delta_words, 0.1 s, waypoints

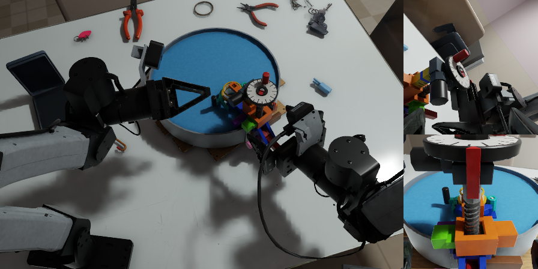R 92 623 346, -59 18 79, 80 -1 60, 97. L -40 529 363, 98 5 18, 14 -85 -52, 66. Camera 737, -6 88 47, 100 7 0

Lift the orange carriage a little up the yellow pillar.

R right 3 down 8 near 2 tipnear 1 cw 1 open 1 L right 0 close 1
